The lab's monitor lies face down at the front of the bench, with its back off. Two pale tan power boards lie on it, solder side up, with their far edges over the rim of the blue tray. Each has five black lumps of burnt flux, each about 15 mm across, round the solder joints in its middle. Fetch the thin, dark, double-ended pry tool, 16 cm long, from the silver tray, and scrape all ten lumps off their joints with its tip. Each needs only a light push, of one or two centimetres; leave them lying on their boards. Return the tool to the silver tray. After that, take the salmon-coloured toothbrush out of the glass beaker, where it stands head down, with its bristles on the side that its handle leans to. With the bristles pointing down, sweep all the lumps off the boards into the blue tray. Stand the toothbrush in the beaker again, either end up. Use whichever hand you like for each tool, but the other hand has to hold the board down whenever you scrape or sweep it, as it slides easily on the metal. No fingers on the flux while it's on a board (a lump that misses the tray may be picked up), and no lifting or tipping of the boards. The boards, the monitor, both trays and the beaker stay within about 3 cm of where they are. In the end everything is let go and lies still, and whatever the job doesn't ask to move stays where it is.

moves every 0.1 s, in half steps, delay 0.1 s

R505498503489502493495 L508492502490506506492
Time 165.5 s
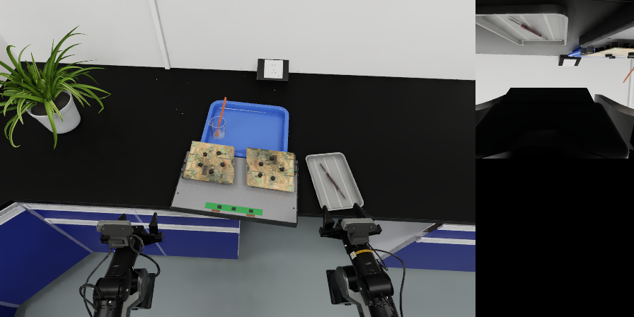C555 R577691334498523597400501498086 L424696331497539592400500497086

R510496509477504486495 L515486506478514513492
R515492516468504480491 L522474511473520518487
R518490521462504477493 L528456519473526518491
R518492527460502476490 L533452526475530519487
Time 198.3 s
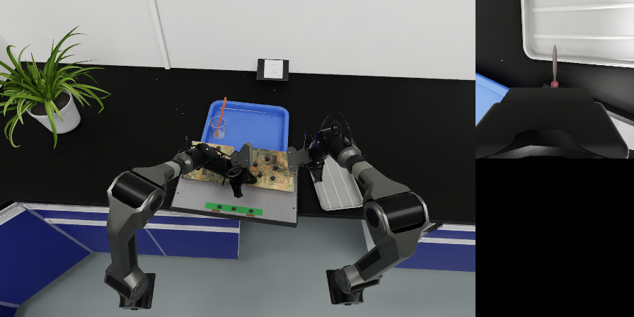C555 R560697380498594535513535407005 L515705370570572505496498600000

R499480451 L499512498
R499492444 L497512497
R498500448 L497512497
R500528467 L497512497
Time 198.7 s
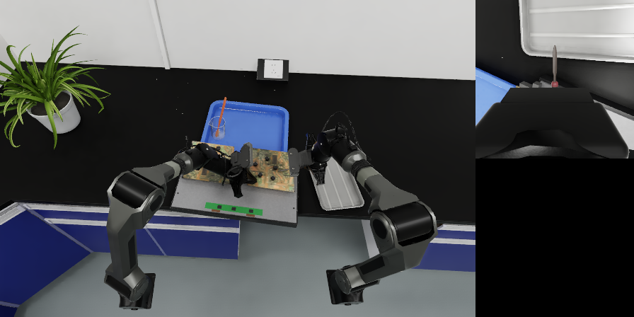C555 R560693373498593536512536407005 L515705370570572505496498600000

R500554484 L497512497
R497548495 L499512498
R491528502 L499512498
R474514504 L497512497
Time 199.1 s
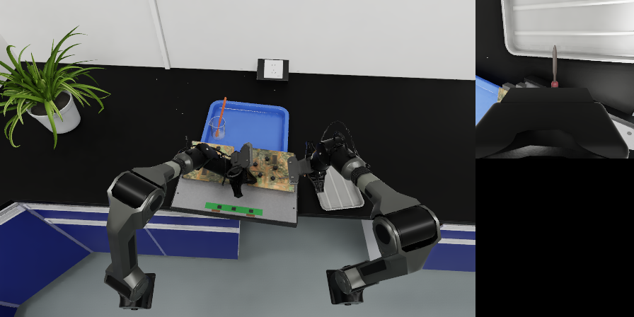C555 R560698370498594535512535407005 L515705370570572505496498600000

R458508502 L497512497
R454508503 L499512498
R456506504 L499512498
R477486503 L497512497
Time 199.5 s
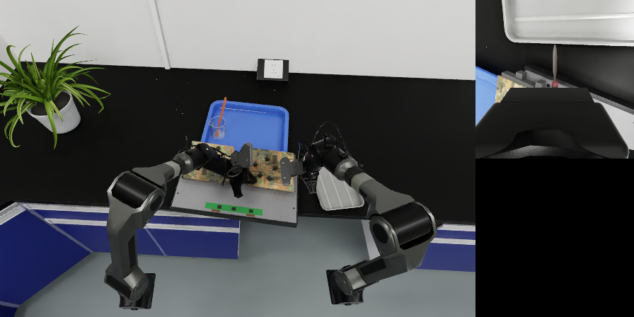C555 R554699370498593535512535407005 L515705370570572505496498600000

R494464501 L497512497
R491462512 L497512497
R482468524 L497512497
R483510521 L497512497
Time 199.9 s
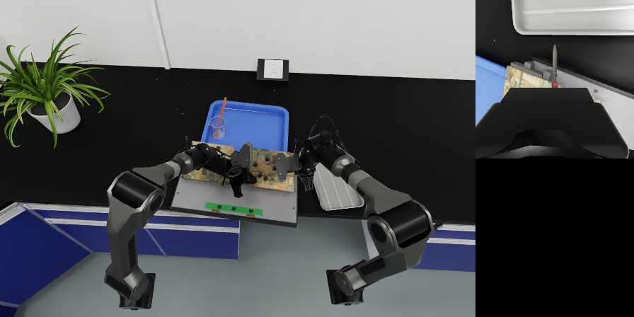C555 R551694372498593536512536407005 L515705370570572505496498600000

R491552510 L499512498
R493550503 L497512497
R491532504 L497512497
R477512503 L497512497
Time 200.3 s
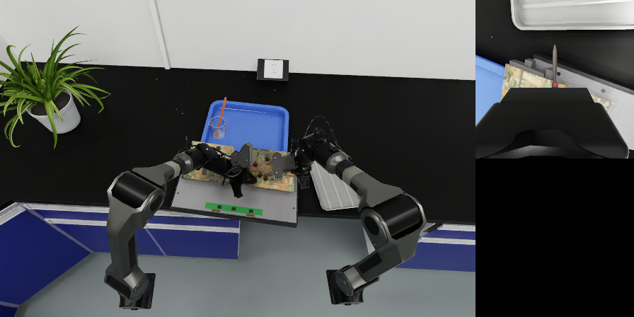C555 R549698374498594534512534407005 L515705370570572505496498600000

R463506501 L499512498
R460502503 L497512497
R464502504 L497512497
R483480502 L497512497
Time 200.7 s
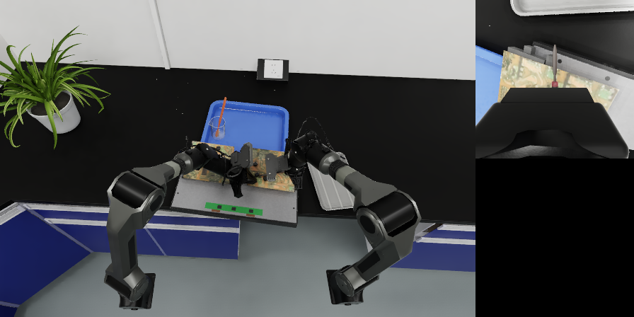C555 R544699374498594535512535407006 L515705370570572505496498600000

R498458501 L497512497
R516452500 L499512498
R532452497499500498495 L497512497
R552462496495514505495 L497512497
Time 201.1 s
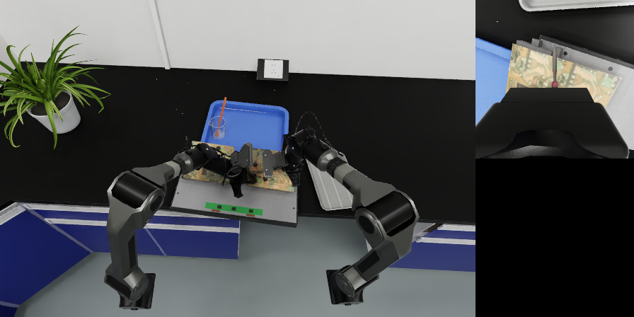C555 R543694374498594535512535407006 L515705370570572505496498600000

R567470495491528512495 L497512497
R574484493490536516495 L497512497
R572496490491538519495 L497512497
R548502489493528513495 L497512497
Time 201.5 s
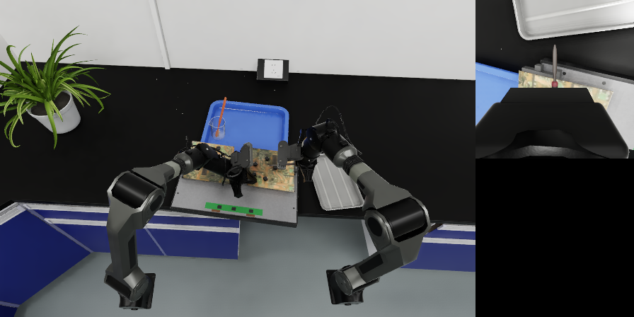C555 R556689374496594533493532406006 L515705370570572505496498600000

R540510489493526511495 L497512497
R535512492493524511495 L497512497
R536512494493526513495 L497512497
R525508498495520511495 L497512497
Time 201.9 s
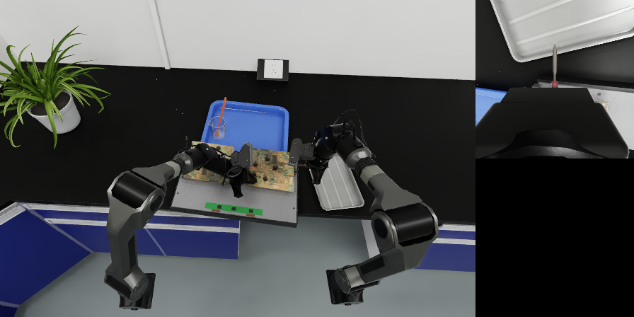C555 R562691372496595530481529406006 L515705370570572505496498600000

R519506498498518510495 L499512498
R515504497498516508495 L499512498
R515504497498516508495 L497512497
R515504497498516508495 L497512497
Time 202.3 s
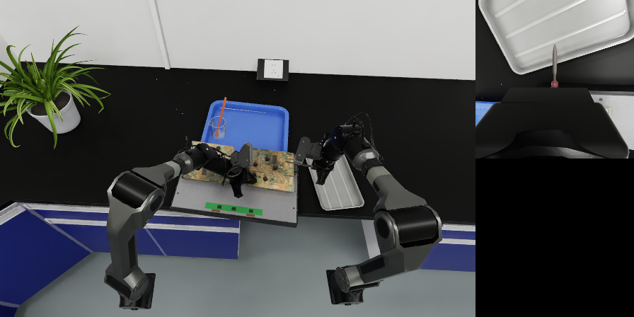C555 R566691372495595530472527408006 L515705370570572505496498600000

R513504497498516510495 L497512497
R513504497496516509495 L497512497
R509504498496514507495 L497512497
R504504499497510505495 L499512498
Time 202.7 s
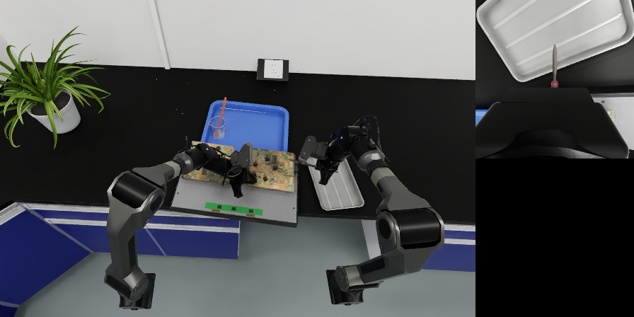C555 R570691371494595530464526410006 L515705370570572505496498600000

R499504498497506503495 L497512497
R496504499497504503495 L497512497
R494504499 L497512497
R494504499 L497512497
R496504499 L497512497
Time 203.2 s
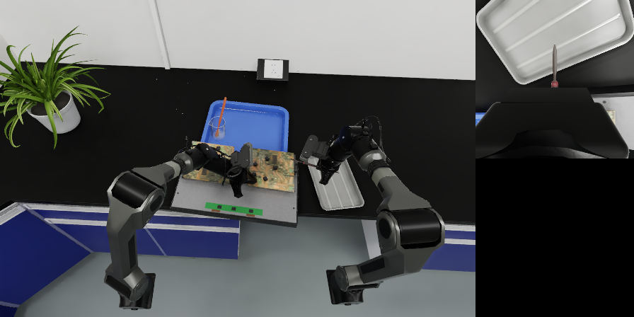C555 R570692371493595530462525411006 L515705370570572505496498600000

R499504498 L497512497
L497512497
L497512497
L499512498
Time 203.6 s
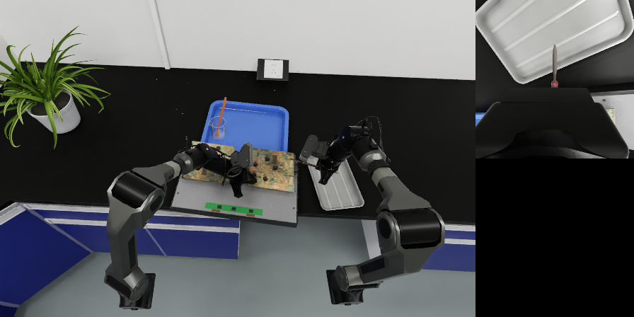C555 R570692371493595529461524411006 L515705370570572505496498600000

L499512498
L497512497
L497512497
R513512497497512503495 L497492495
R528520496496522507495 L497472495
R542530496495534511495 L493446504497498503514
R548532499497540514495 L488422516500498502506
R545532500497540514495 L480414540500490498500
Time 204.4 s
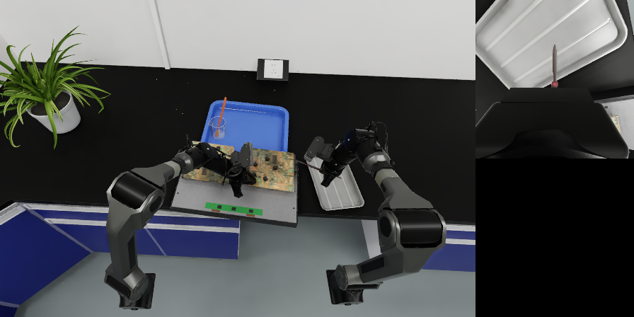C555 R575696369493596527449519416006 L515705369567574504495500600005

R541528501499538512495 L471416561501482494500
R530522503500532510495 L468432566501480494505
R526520504500528508495 L466440574501478494510
R523518506498528508495 L465444578501476494508
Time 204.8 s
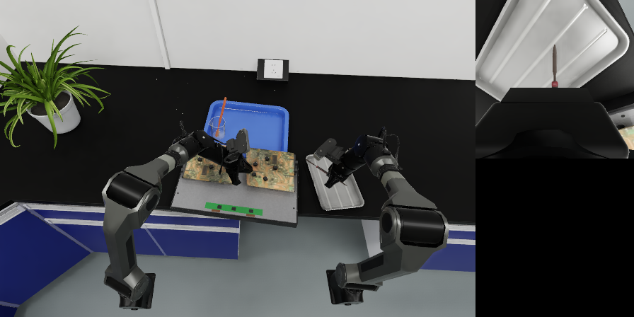C555 R581700368492596526431514429006 L511697377567574508486502599006

R523520506498530510495 L461448585499474494500
R518514504498522508495 L470456565501480496500
R516514504500520508495 L468456564501480496507
R517514506500522508495 L466452572501478494507
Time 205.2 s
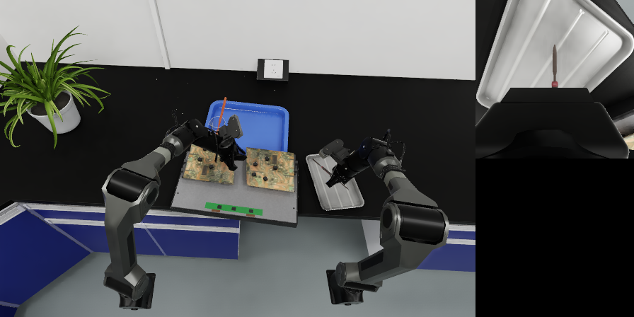C555 R585704368492596526421509439006 L505694388566574515474504597012

R519518507500528508495 L462448583502474492500
R515512506499522506495 L467450568503478495500
R511514505499520506495 L465448570505478495506
R511518505499520506495 L463446576505476495506
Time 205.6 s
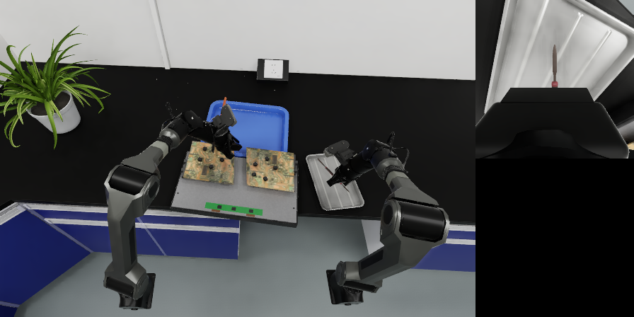C555 R588706368492596525413506450006 L500693398565574520463507593019

R513522507500524508495 L459442585504472493500
R509516506501518506495 L463444567506476493500
R507522506501510502495 L461442569508474494507
R505530505 L461438577508472494507
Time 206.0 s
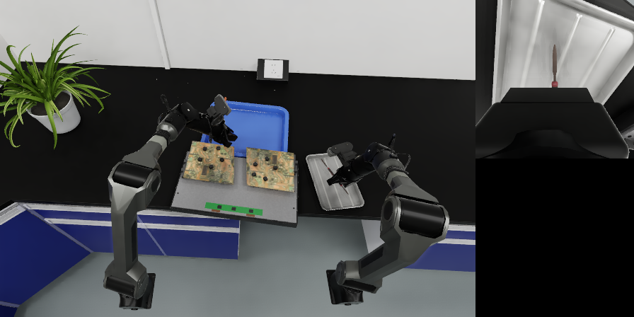C555 R590710368491596525408502460006 L495691408563574525453510588025

R505540505 L456434588508470492500
R505530505 L463436569510476492500
R503518505 L459438568510474492506
R501512504 L461438569512474495506
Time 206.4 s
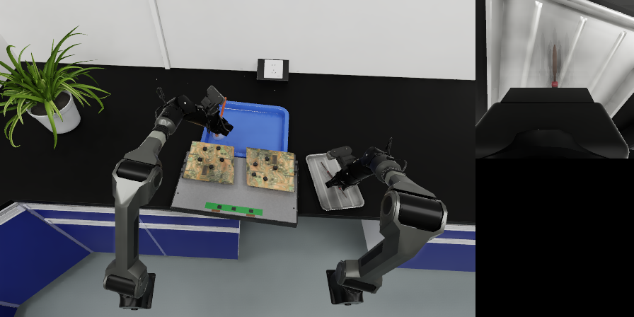C555 R591716368492597525407502462006 L490690419560573532442513580032

R499510504 L461434571512474493500
R499508504 L462434565512476493500
R500506502 L467432554514480495500
R500502502502498500521 L471438544514482495500
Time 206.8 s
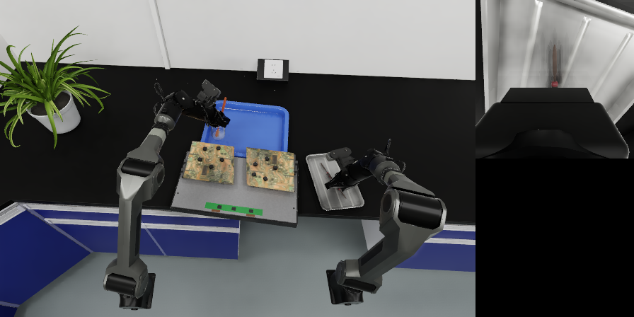C555 R591717368492596525407502462006 L487691426558573536434515574035

R500500502502498500521 L475442537515486495500
R500498502502498499514 L477442536515486495500
L475442535517486496500
L475438535518486494500
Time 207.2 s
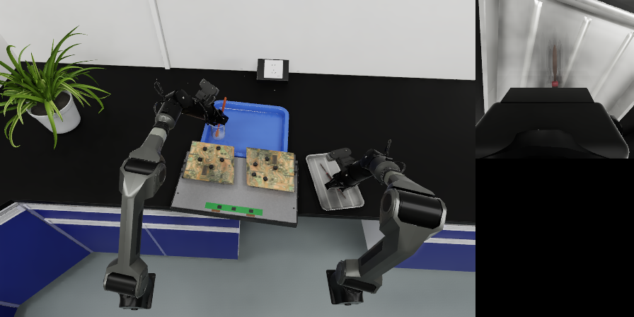C555 R591718368491596525407502463025 L485693429556574537431517571035

L475436535520488494500
L474434539522486495500
L477430536522486495500
L482426533522488495500
